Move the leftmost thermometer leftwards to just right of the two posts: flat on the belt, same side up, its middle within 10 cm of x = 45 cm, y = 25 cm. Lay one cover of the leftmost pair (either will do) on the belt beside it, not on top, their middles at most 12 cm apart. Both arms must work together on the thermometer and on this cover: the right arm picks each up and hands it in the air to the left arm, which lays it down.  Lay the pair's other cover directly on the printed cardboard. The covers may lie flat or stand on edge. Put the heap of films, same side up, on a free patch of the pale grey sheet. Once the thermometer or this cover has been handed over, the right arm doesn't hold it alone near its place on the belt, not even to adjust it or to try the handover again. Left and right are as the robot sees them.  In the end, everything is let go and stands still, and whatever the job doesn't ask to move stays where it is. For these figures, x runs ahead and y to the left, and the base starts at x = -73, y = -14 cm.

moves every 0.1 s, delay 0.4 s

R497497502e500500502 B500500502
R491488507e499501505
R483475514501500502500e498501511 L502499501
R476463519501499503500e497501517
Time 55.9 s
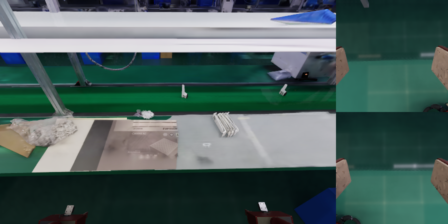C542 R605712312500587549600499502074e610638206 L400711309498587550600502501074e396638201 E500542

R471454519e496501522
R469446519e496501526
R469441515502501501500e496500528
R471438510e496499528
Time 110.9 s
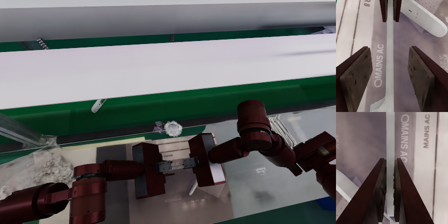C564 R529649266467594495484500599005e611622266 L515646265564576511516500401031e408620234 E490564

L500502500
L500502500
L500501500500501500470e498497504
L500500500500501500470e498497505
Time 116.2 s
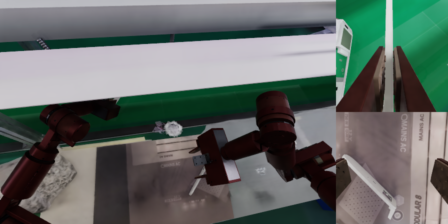C564 R535640266466594494483501599074e605625262 L456657335528576558590500456005e412624229 E490564

L499508500500500500526
L500502500500500500526
L500500500500500500513
hold
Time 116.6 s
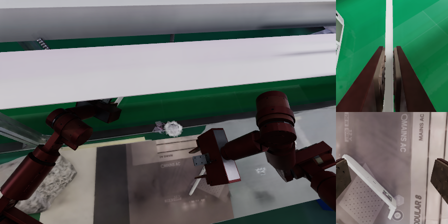C564 R535640266466594494483501599074e605625262 L456663335528576558590500456005e409624228 E490564

hold
hold
L500494500
L499488499
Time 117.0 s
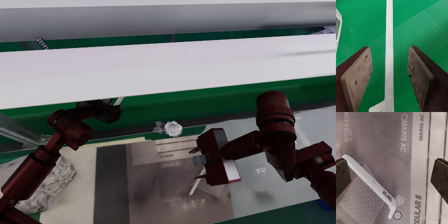C564 R535640266466594494483501599074e605625262 L456664335528576558590500456030e408624228 E490564

L499486499
L500486499e490496507
L500486499e489495508
L498486500
L498487498500500500540
L498487496500500500540
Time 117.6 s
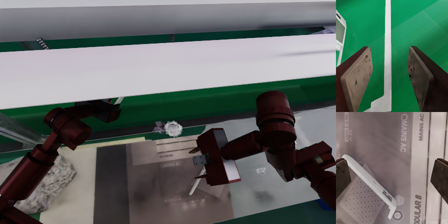C564 R535640266466594494483501599074e605625262 L456660334528576558590500456030e408624229 E490564

L497487495500500500520
L497487495500500500505
L497487495
L498487495e491497504
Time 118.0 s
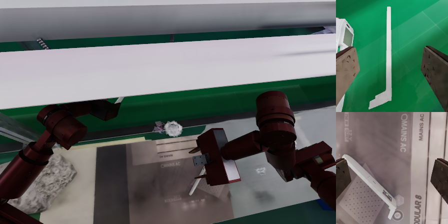C564 R535640266466594494483501599074e605625262 L456654334528576558590501456062e405623231 E490564

L499493498e492497504
L499498500
hold
hold
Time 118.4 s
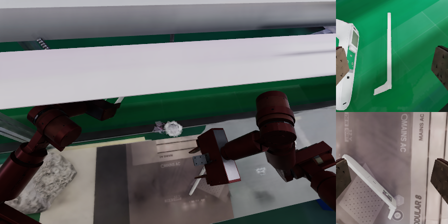C564 R535640266466594494483501599074e605625262 L455648331528576558590500456074e404623231 E490564

R495501507500504501500e498500501
R482504528499512502500e495498504
R470509552499521504500e491496508
R467514568500527504500e489495510
R472518573501527503500e488495510
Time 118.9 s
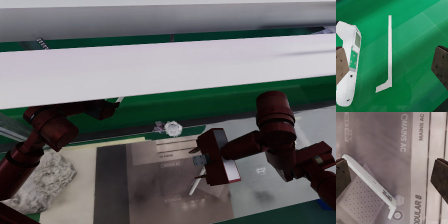C564 R534640267466594494484501599074e604625262 L454647331528576558590500456074e402622232 E490564

R481518564502522502500e490495509
R491512541502514501500e494497506
R497505516501505500500e497499502
R499501503
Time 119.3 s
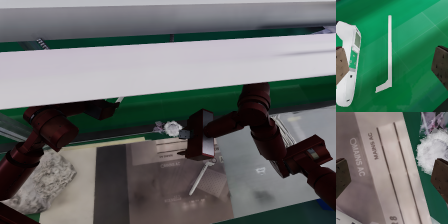C564 R523644290461592505517502599074e602623265 L454647331528576558590500456074e402622232 E490564

hold
hold
hold
R501506501498500494500
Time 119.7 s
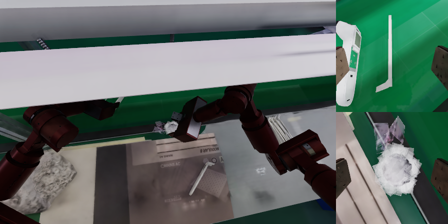C564 R519648304462591514534500594074e599622267 L454647331528576558590500456074e402622232 E490564

R502512503495500489500
R500507503497500492500e476499500
R500507503497500492500e473500496
R501512501495501489500
R500508502497500492500
R499508501499500497500
